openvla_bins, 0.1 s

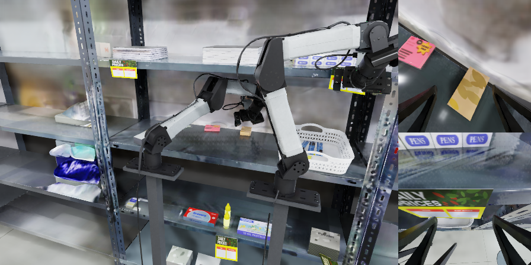R 489 -134 805, 29 25 93, 94 13 -32, 98. L 236 -48 1330, -19 47 86, 96 -10 27, 97. Camera 473, 1 -94 -35

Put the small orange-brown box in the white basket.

128 128 128 128 128 128 255 128 128 128 128 128 128 255
